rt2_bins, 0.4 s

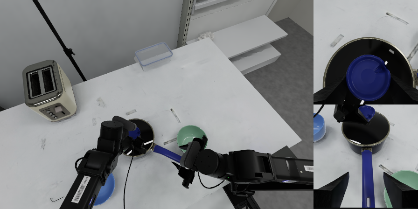R 191 -109 150, 59 41 -70, 57 -82 -1, 59. L 344 5 120, 38 -50 -77, -80 -60 -1, 52. Camera 118 16 763, 42 -21 -88, -45 -90 0

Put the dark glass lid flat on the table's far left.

0 128 128 127 128 128 128 82 127 129 152 128 128 130 222
